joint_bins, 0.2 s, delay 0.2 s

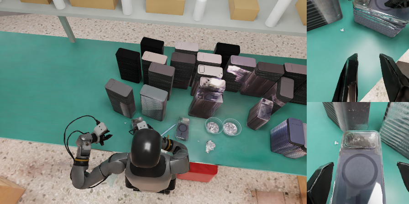R joints -40 -10 57 -32 80 43 -84, 239 69 117, 73 35 -58, 44 -90 1, 81. L joints 40 61 62 -36 -41 46 -69, 172 238 166, 51 -53 -68, -72 -69 0, 25. Camera -180 -28 1171, 50 3 -87, 7 -100 1

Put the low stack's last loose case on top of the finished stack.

125 111 109 117 156 132 126 255 128 128 128 128 128 128 128 80
